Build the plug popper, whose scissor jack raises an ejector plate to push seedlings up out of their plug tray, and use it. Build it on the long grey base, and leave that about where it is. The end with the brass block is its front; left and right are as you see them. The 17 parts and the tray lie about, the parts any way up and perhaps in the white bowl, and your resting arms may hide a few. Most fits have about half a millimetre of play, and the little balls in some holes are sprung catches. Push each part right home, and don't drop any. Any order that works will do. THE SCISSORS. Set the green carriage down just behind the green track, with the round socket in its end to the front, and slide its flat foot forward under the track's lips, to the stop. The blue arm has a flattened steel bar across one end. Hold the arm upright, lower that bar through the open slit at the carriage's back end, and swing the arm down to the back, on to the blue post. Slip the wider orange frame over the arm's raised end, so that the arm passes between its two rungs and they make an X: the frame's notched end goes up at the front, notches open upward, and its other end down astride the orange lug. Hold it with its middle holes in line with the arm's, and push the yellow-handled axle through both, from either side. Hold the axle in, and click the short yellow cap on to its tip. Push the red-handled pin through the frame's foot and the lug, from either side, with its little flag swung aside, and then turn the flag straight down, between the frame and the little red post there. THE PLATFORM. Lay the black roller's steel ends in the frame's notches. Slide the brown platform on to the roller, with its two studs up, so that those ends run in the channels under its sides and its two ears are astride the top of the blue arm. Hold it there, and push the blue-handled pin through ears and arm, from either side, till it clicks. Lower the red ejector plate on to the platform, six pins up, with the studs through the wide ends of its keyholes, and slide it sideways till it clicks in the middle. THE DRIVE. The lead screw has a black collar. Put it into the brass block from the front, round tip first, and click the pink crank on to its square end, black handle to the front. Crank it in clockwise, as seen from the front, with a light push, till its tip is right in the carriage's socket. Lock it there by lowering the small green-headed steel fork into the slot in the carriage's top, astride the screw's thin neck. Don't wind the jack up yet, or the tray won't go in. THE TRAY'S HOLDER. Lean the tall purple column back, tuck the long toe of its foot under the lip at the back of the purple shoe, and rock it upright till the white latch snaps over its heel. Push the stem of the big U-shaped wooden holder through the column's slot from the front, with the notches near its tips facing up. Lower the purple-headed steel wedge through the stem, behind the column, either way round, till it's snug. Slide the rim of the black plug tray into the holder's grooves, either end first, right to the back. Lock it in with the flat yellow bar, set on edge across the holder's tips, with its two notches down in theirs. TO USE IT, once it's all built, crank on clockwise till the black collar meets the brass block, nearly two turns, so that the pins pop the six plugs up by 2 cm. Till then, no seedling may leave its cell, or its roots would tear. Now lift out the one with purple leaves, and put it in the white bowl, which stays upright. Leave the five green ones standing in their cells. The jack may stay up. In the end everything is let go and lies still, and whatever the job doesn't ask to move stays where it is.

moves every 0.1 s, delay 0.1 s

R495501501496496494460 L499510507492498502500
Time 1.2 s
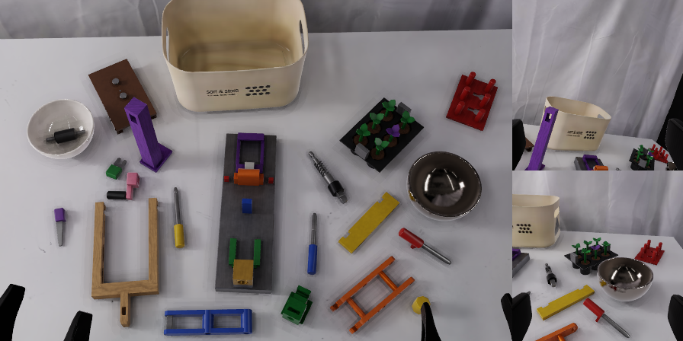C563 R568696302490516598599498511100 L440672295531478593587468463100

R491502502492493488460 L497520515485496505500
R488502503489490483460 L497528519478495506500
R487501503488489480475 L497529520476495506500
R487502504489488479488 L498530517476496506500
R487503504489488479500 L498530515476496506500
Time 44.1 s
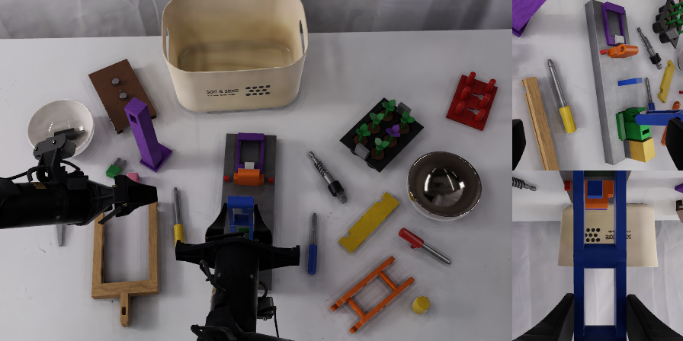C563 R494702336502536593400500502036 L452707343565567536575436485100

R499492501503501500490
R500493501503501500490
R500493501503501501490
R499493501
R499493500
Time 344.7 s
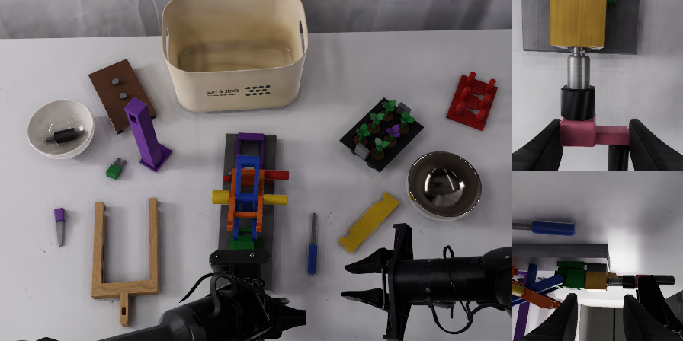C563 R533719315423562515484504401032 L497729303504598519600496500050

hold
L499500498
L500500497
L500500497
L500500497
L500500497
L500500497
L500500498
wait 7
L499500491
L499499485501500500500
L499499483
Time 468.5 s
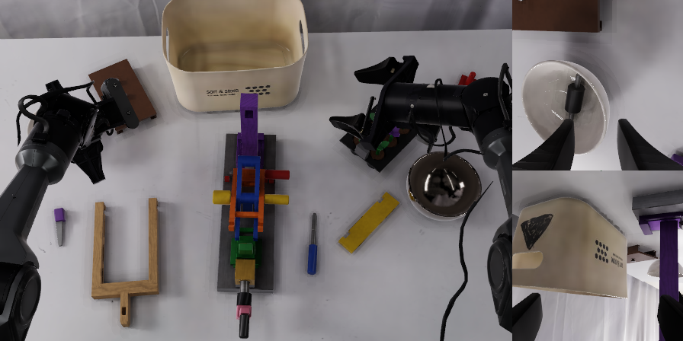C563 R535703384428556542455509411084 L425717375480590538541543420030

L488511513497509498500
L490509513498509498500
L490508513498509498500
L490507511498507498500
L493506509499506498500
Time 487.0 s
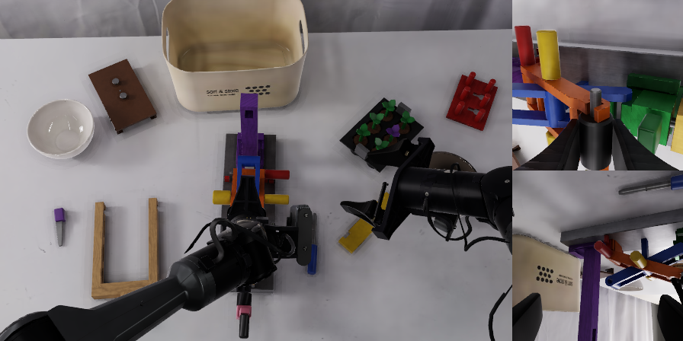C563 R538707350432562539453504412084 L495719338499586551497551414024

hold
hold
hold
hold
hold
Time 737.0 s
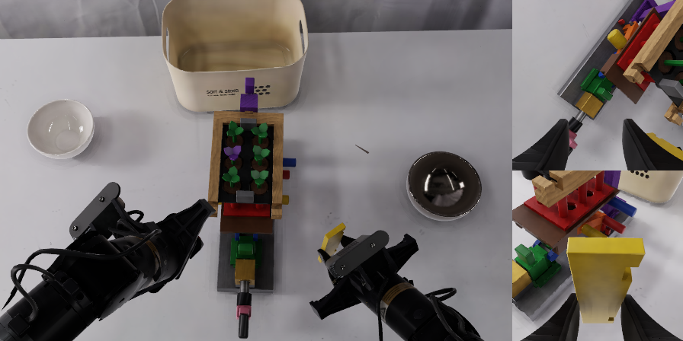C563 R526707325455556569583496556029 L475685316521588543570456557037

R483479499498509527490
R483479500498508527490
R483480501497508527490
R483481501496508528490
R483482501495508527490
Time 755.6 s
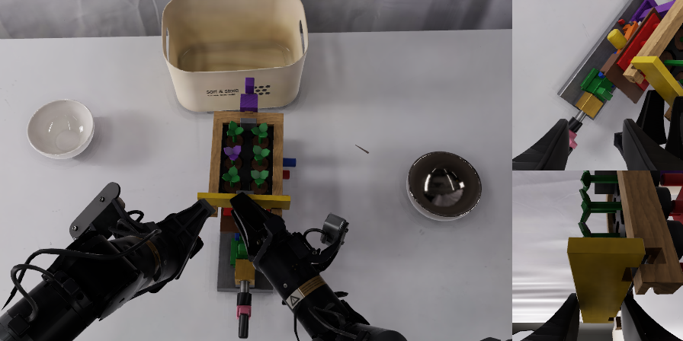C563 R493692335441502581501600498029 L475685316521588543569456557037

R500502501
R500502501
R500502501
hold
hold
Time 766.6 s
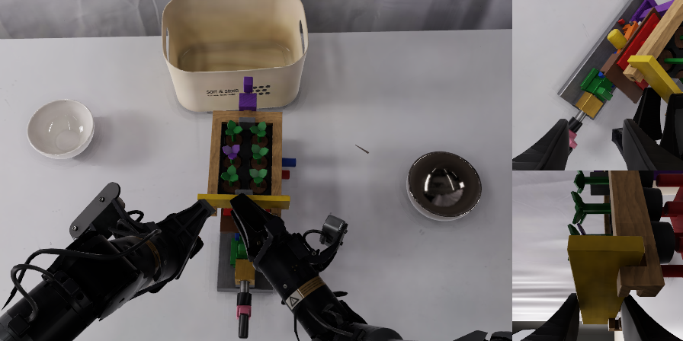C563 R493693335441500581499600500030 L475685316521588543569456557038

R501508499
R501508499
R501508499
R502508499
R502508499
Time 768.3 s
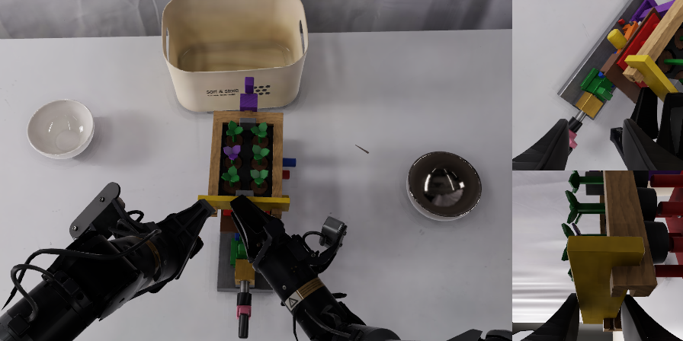C563 R493694335441500581500600500030 L475685316521588543569456557038

R501502500
R501502500
R501502500
R501502500
R501502500
R501502500
R501502500
R501502500
R501502499
hold
R501502500
R501503500
R501504500
R501505500
R501505500
R501506500
R501506500
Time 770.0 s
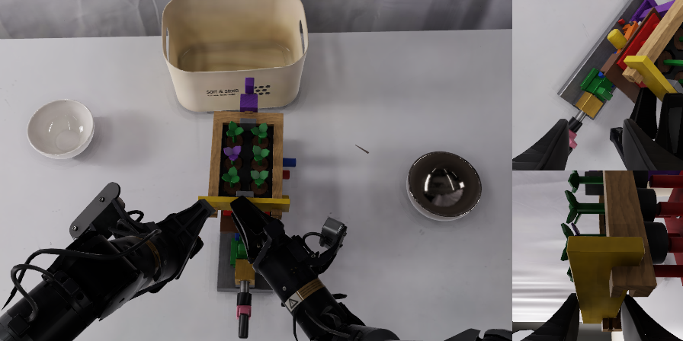C563 R493695335441500581501600500029 L475685316521588543569456557038

R501506500
R501506500
R501506500
R501506500
R501505500
R501505500
R501506500
R501506500
R501506500
R501505500
R501505500
R501506500
R501505500
R501505500
R501503500
R501501500
R501502500
R502501500
R502501500
R502501500
R503501500
R503501500
R503501500
R503501500
R503501500
R503500500
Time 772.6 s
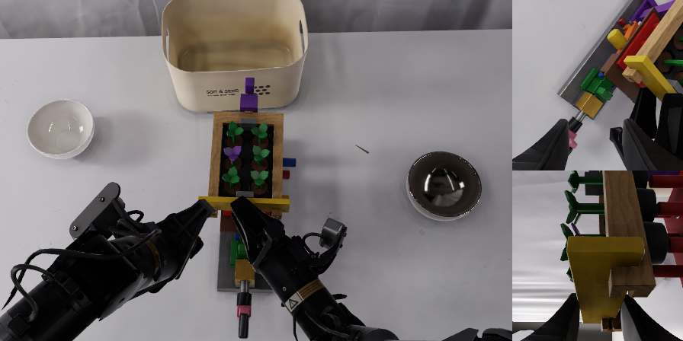C563 R493695335442501581501600500029 L475685316521588543569456557038

R502498500
R501497500
R501497500
R501497500
R501497500
R501497500
R501497500
R501497500
R501498500
R501498500
R501498500
R500498500501500500518
R499498500501500500517
R499498500501500500515
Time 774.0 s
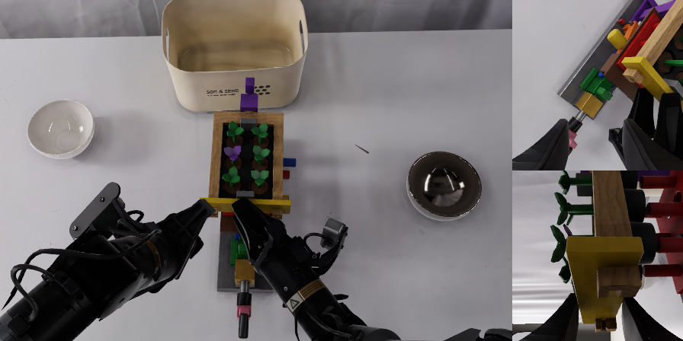C563 R494697335442503581501600497037 L475685316521588543569456557038

R496492500503499501500
R496491500503499502500
R496491500503499502500
R496491500504499502500
R496491499504499501500
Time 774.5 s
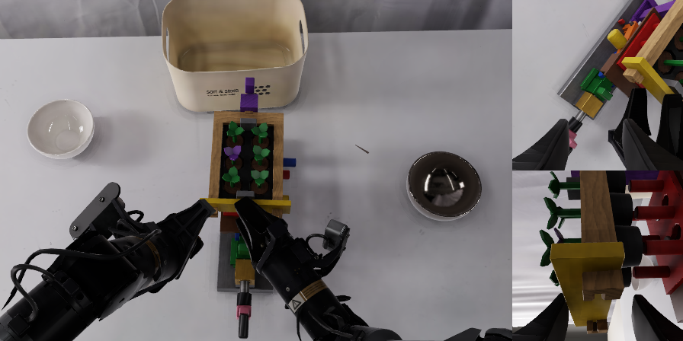C563 R495698335442505581502600495045 L475685316521588543569456557038

R496491500504499501500
R496491499504499501500
R496491499504499501500
R496491499504499501500
R496491499504499501500
R496491499504499501500
R496491499504499501500
R496492500504499501500
R496493500503499501500
R496494499
R496495499
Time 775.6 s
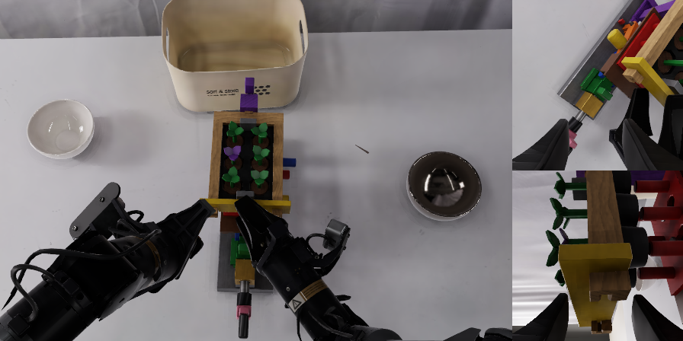C563 R495697335442503581501600497045 L475685316521588543569456557038

R496495500
R501494492499500499508
R506494485497499497508
R511494480494499495505
R514496478493499495500
R522501479497495491500 L508510495499507505500
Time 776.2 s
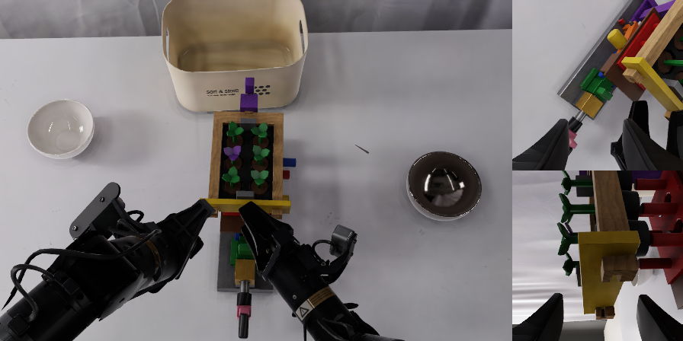C563 R497695331441508581505600494053 L475685316521588543569456557038

R530505479501490488500 L515521489499513510500
R537508484505488484500 L520528485499517514500
R538508488506488484500 L519532484499518516500
R527505492505491488500 L513524489500514513500
R526505501504493487500 L511522489501513512500
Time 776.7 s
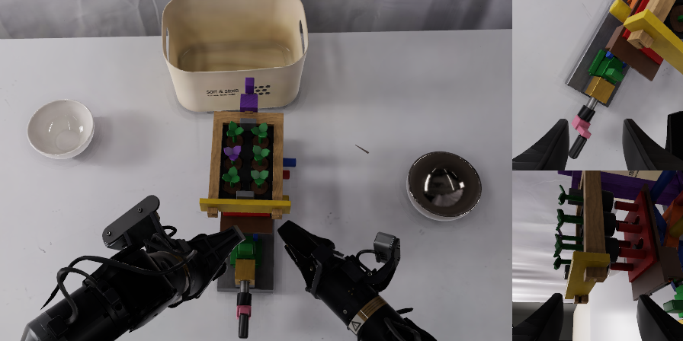C563 R512698326435516574523597498053 L482692311517591538582465545038

R529505510505494486500 L511522488501514512500
R529505513504496486500 L510522488501513512500
R527506517504495486500 L511523487501514512500
R527504523504495485500 L511523486501515512500
R525503526504495486500 L510521487501514512500
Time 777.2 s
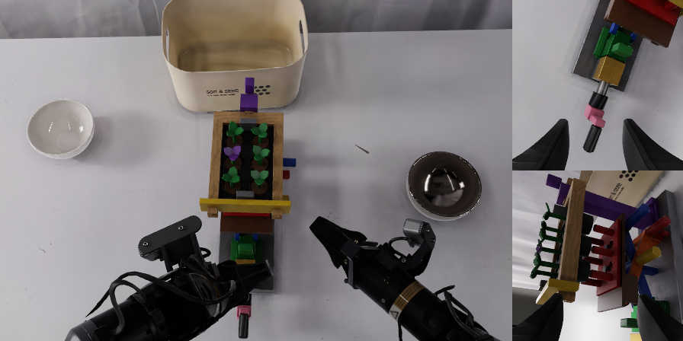C563 R524701330434524571540592506053 L487700306512593536592477530038

R515503517502496490500 L510521486502515512500
R507502508500498495500 L509520486502514512500
R502500504 L507519487502513511500
R502500504 L503514492501509508500
R502499504 L502512493501508507500
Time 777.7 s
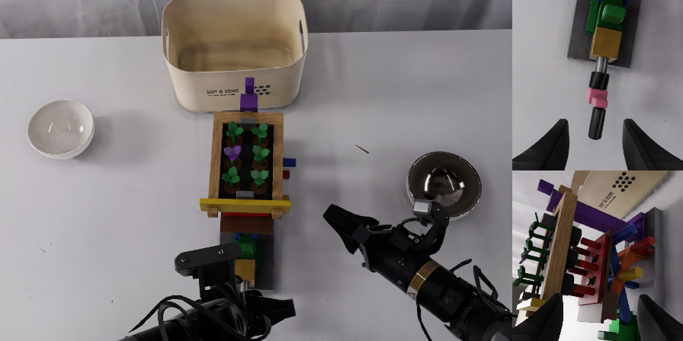C563 R528702335433528569548587511053 L492707301506594535598488514038

R502498504 L502511493502508507500
R501498504 L502511493502508507500
R501499504 L501510494502508507500
R501498504 L501509495501507506500
R501498504 L501509495501507506500
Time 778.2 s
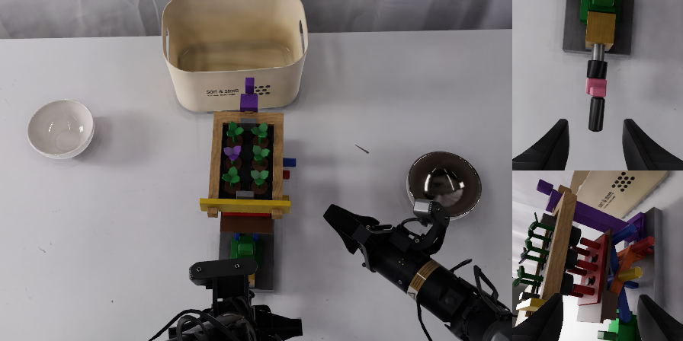C563 R528702335433528569548587511053 L494710298504593535600494505038

R501498504 L501510495501506506500
R501498504 L500508496501505505500
R501498504 L499506498501504504500
R501498504 L498504500501503504500
R501498504 L498504500501502503500
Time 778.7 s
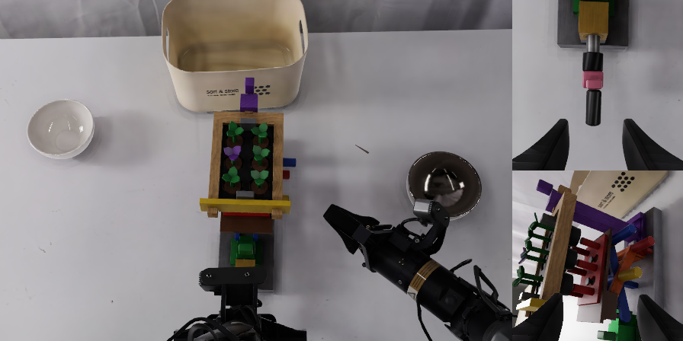C563 R528702335433528569548587510053 L495712296503594535600497500038

R501499503 L498503500501502503500
R501499502 L498503500501502503500
L497503501501501503500
L497503501501501503500
L498503501501501503500
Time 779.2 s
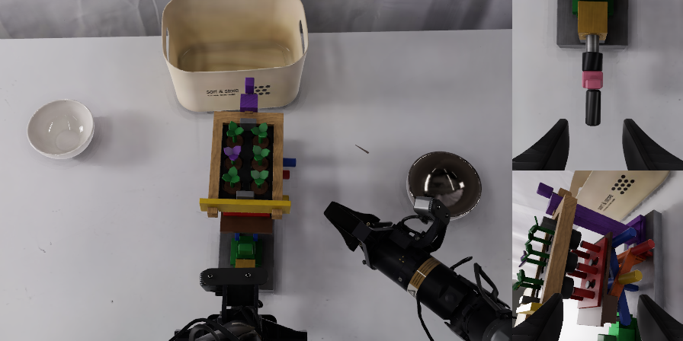C563 R529701336434528569548587510053 L495712296502593536600498499038

L498503500501501503500
L498503500
L498502501
L498502501
L498502501
L498502501
L498502501
L499502501
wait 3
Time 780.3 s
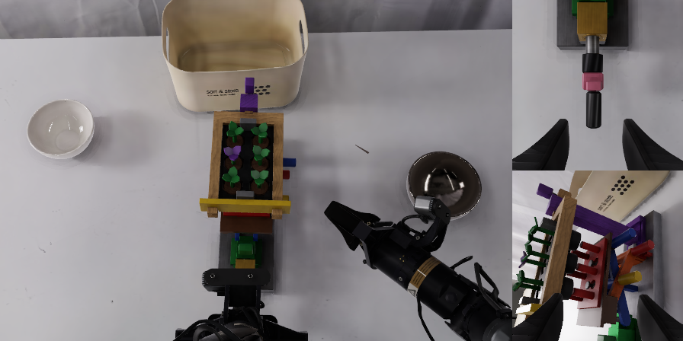C563 R529701336434529569548587510053 L495712296501593536600499498038

hold
L499508502499501500500
L499515504
L499518505
L501518505
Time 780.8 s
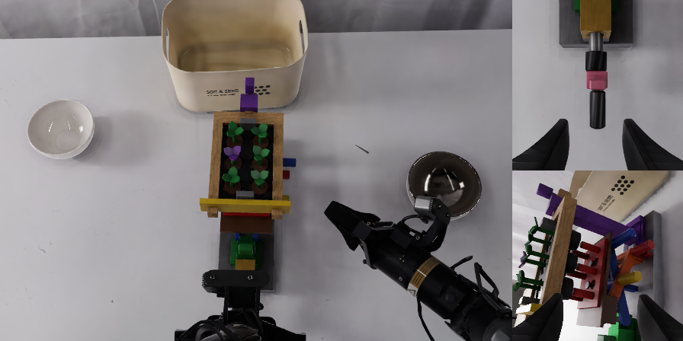C563 R529701336434529569548587510053 L494715296500593535600501498038

L501511505
L502509504
L501508504
L501509505
L501510505
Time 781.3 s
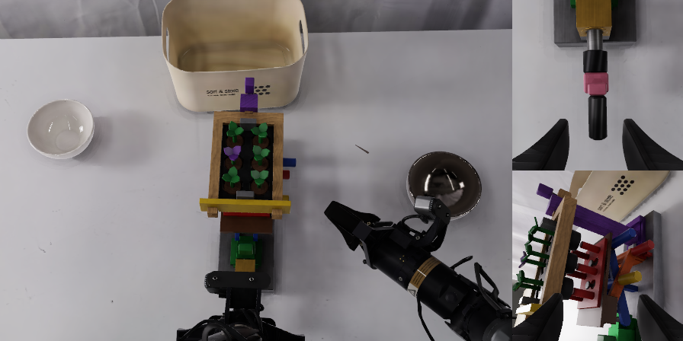C563 R529701336434529569548587510053 L494719297500594535600502496038

L501510505
L501509504
L500506503
L500503503
L500502502
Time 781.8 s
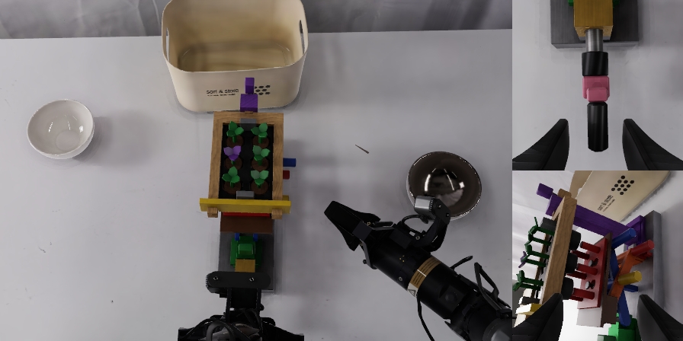C563 R529701336434529569548587510053 L494722298500594535600502496038

L501502502
L501501502
L500501502
L500501502
L501501502
L501501502
L501501502
L501501502
L501501502
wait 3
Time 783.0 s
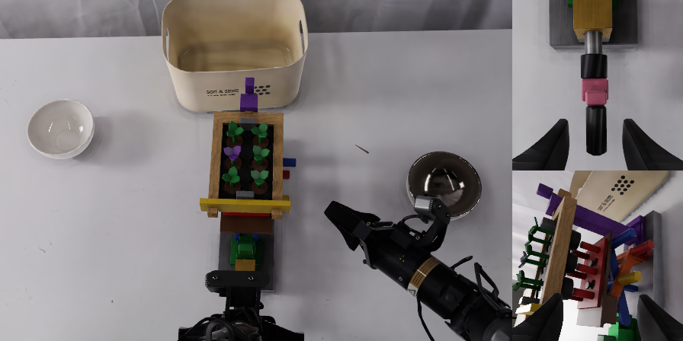C563 R529701336434529569548587510053 L494723299501594535600500497038

hold
hold
L500502501
L500503501
L500503501
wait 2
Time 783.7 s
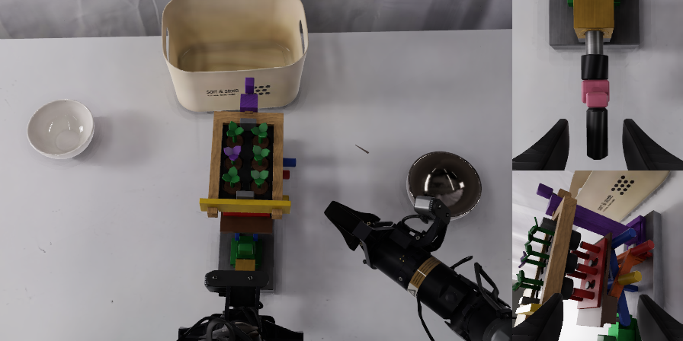C563 R529701336434529569548587510053 L494724299501594535600500497038

hold
L500499500499500500463
L500500500499500500463
L500500500499500500477
L501499499500500499488
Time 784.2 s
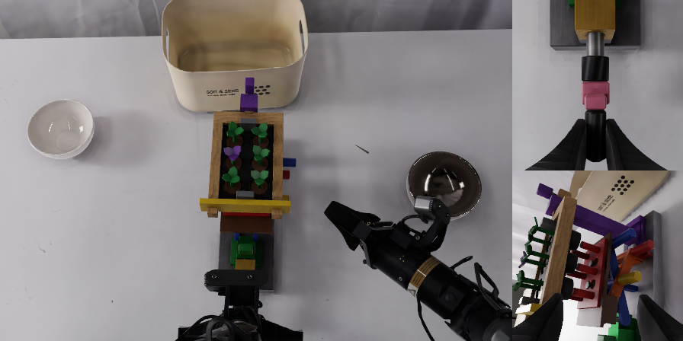C563 R529701336434529569548587510053 L494724299501594535600500497013

L501499499500500499488
L501499499499500500488
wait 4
L503500500
L506500500
L509501500
L510503500
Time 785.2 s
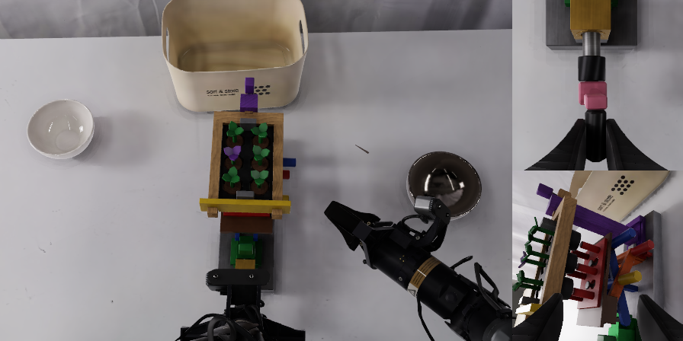C563 R529701336434529569548587510053 L495724299502594534600499498013

L510504500
L509505500
L508506500
L508507500
L507508500
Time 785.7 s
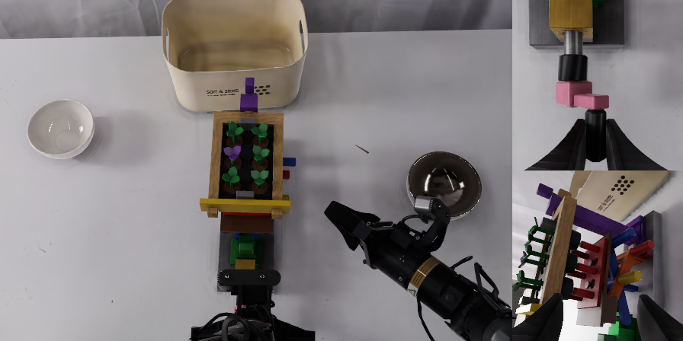C563 R529701336434529569548587510053 L499725299501594534600499497013

L505509500
L504510501
L503511501
L502512501
L501512501
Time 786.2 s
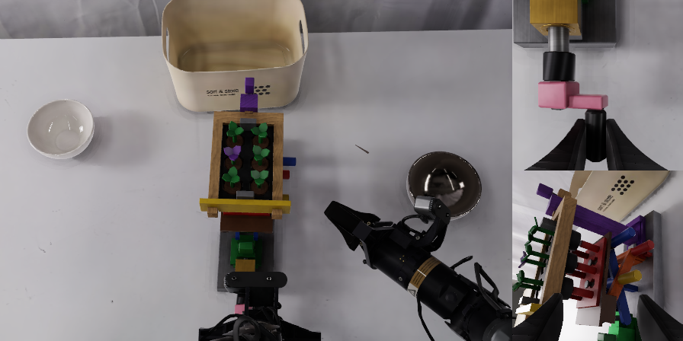C563 R529701336434529569548587510053 L501728300502594534600499497013

L499512500
L498512500
L496512500
L495513500
L494513500
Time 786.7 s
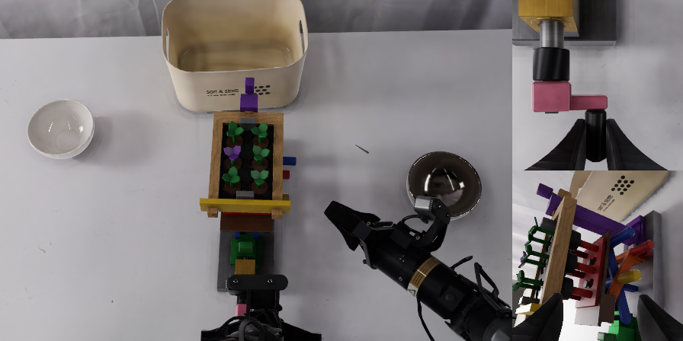C563 R529701336434529569548587510053 L501732300502594534600499498013

L493513500
L491512500
L490512500
L491509500
L490508500
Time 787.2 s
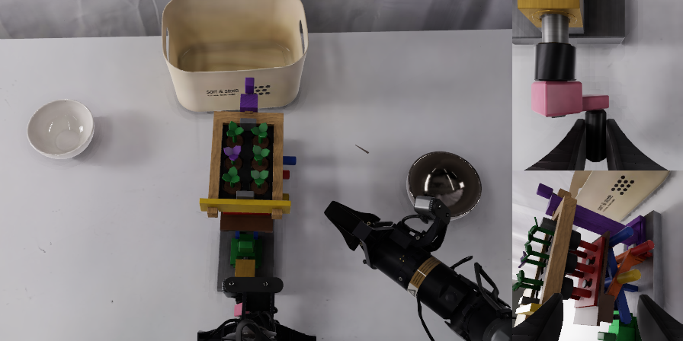C563 R529701336434529569548587510053 L500735300502594535600499497013

L489508500
L489507500
L488506500
L487505500
L489504500
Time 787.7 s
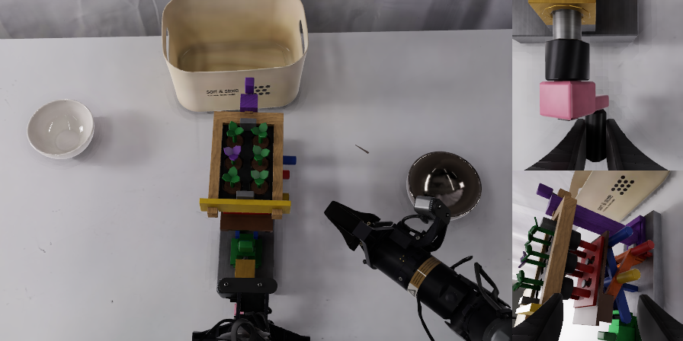C563 R529701336434529569548587510053 L498737300502594535600499497013

L491503500
L492503500
L493503500
L494502500
L494502500
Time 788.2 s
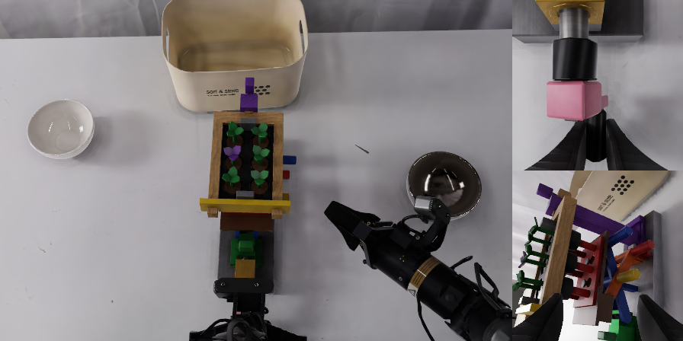C563 R529701336434529569548587510053 L497737300503594535600498496013

L494502500
L494502500
L494502499
L494502500
L495502500
L495502499
L495501499
L495501499
L495502499
L495502500
L495501500
L496501499
L495501499
L495502499
L493502500
L489503500
L487502500
L485501501
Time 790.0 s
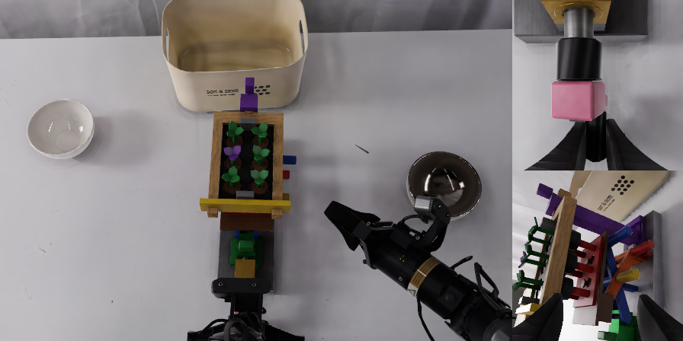C563 R529701336434529569548587510053 L496737300504594535600498496013

L483500501
L483498501
L484496501
L485495501
L487493501
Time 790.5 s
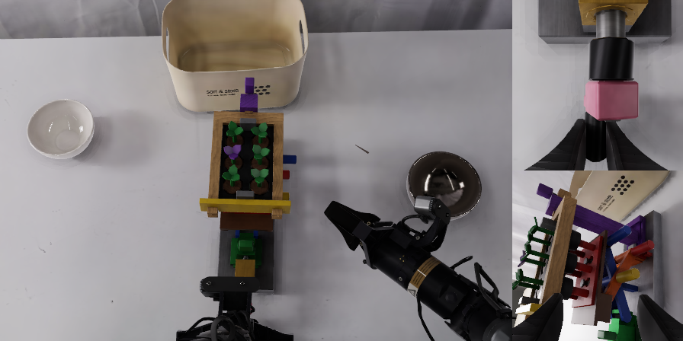C563 R529701336434529569548587510053 L492737301503594534600498497013

L488492501
L489490501
L489489500
L491488500
L492487500
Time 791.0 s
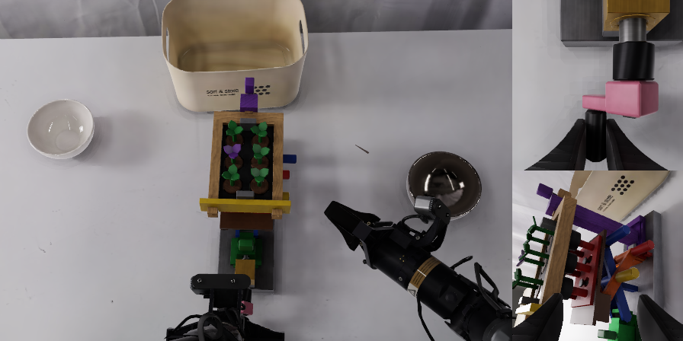C563 R529701336434529569548587510053 L489735301503594534600498497013

L494487500
L496486500
L498486500
L499486500
L501485500
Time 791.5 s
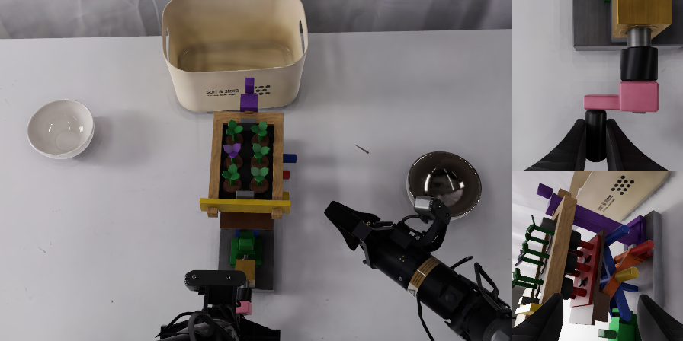C563 R529701336434529569548587510053 L487732301502594534600499497013

L502485500
L504485500
L506485500
L507485500
L509485501
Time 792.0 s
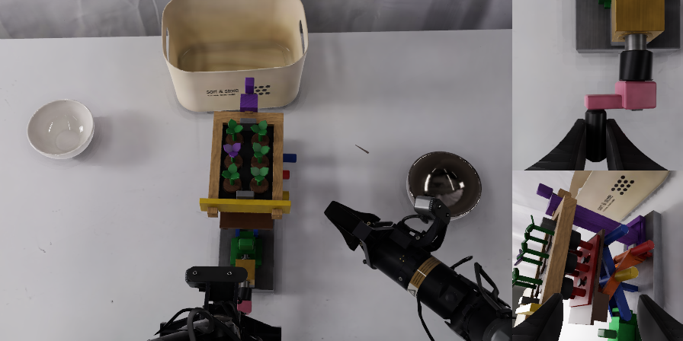C563 R529701336434529569548587510053 L487729301500594533600501497013

L511485501
L513485501
L515486501502500497490
L516488501502501497490
L517490500502501497490
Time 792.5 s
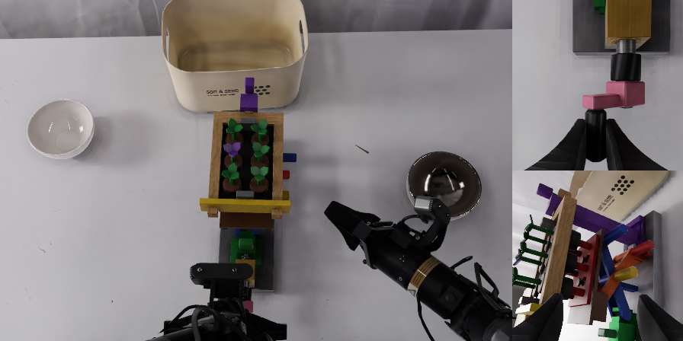C563 R529701336434529569548587510053 L489726302499594533600502498013

L518492500501501497490
L516493500501501497490
L518494500501501496490
L520496500501501496490
L520496500501501496490
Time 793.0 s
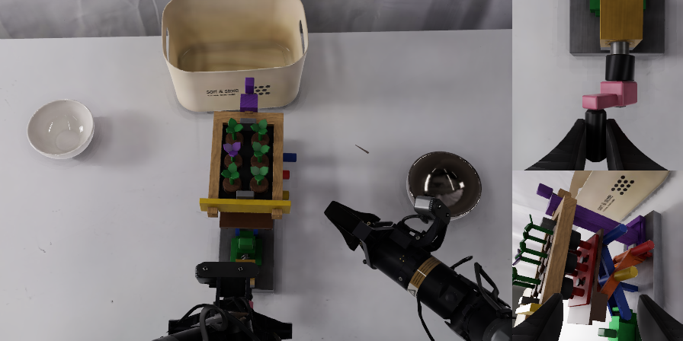C563 R529701336434529569548587510053 L490725302496594533600504499013

L522497500502502495490
L524498500502502494490
L523499501501502494490
L522499501501503494490
L520499501501504494490
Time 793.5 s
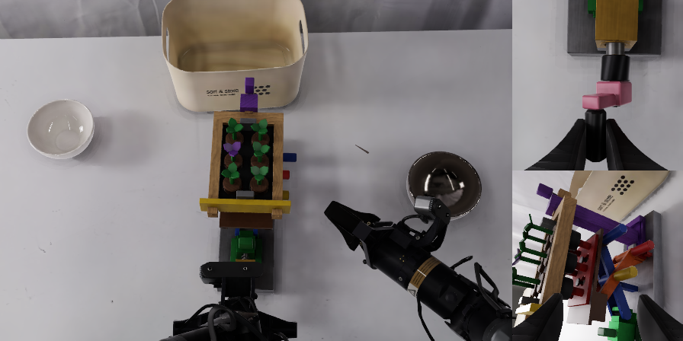C563 R529701336434529569548587510053 L491724302495594533600505501013

L520500501501504494490
L519500501501503494490
L519500501501503494490
L519500501501503494490
L519500501501503494490
L519500501501503494490
L519500501501504494490
L519500501501504494490
L519500501501503494490
L519500501501503494490
L519500501501503494490
L518500501501504494490
L518500501501504494490
L518500501501503495490
L514499500501503495490
L511498500501503494490
L508498500501503495490
L505498500501503495490
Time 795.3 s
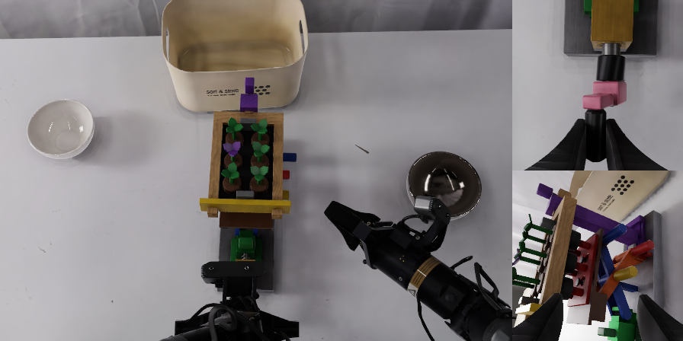C563 R529701336434529569548587510053 L492724302496594533600504501013

L503498500501503496490
L500499500501503496490
L499499499501503497490
L500499499501503498490
L501498499
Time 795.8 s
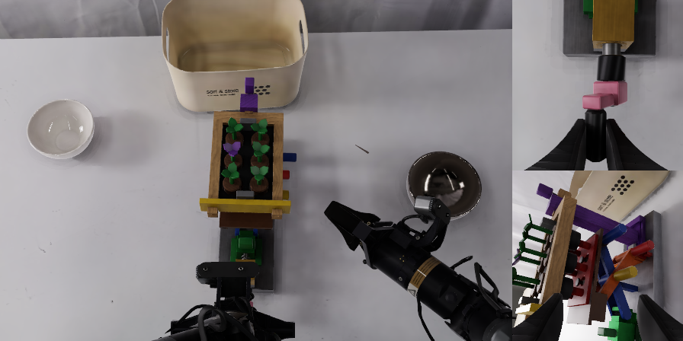C563 R529701336434529569548587510053 L491724302500594534600500499013

L502498499
L502498499
L502498499
L502498499
L502498499
L501498499
L501499500
hold
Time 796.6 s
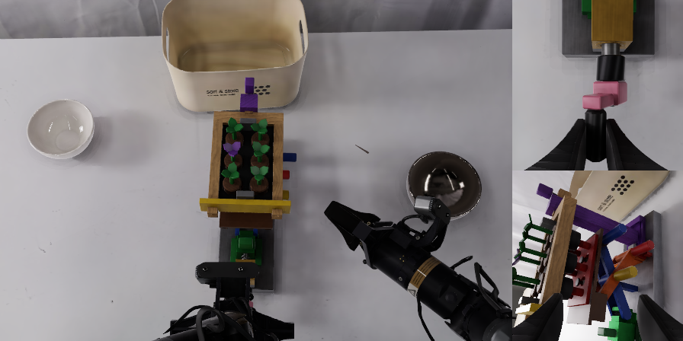C563 R529701336434529569548587510053 L491724302500594534600500498013

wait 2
L504498501
L506497501
L506497501
L509497501
L511497501
L511497501
L512499501
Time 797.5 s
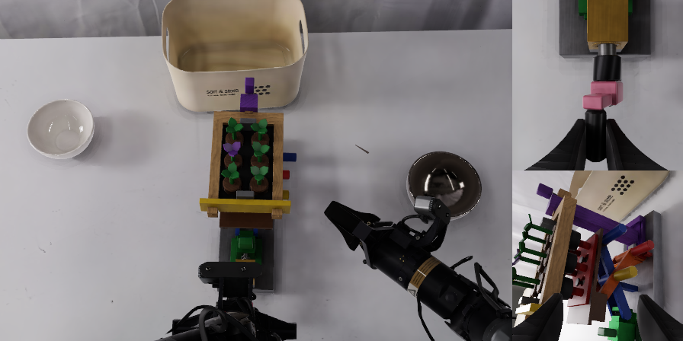C563 R529701336434529569548587510053 L492724302500594534600501498013

L513500501
L512500501
L509500501
L507500501
L506501501
